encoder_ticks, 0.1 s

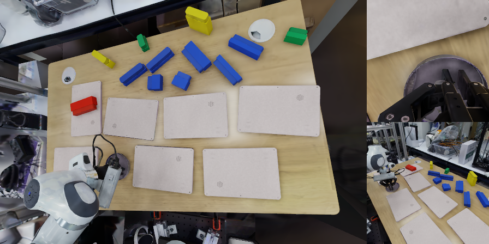R joints 12 8 27 -154 -15 161 -21, 301 267 25, 0 -3 -100, -96 28 -1, 15. Camera 459 -199 700, 9 28 -95, 7 -96 -28
2187,2136,2357,292,1879,3877,1809,15

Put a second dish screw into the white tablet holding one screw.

2199,2159,2349,305,1863,3880,1841,16
